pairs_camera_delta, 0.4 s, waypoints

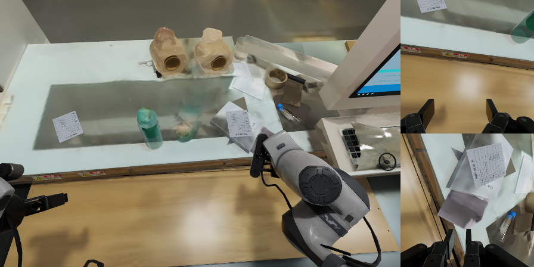R 250 63 729, 11 -9 99, 20 -97 -11, 20. L -386 174 561, 8 11 99, 97 -22 -5, 74. Camera 893, 3 -51 -86

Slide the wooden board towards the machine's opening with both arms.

R: position x=+45 y=+37 z=-29 rotation rx=-12.1 ry=-2.8 rz=-4.3 grip=+1 | L: position x=+6 y=+6 z=+26 rotation rx=+0.4 ry=+4.6 rz=-5.6 grip=-5
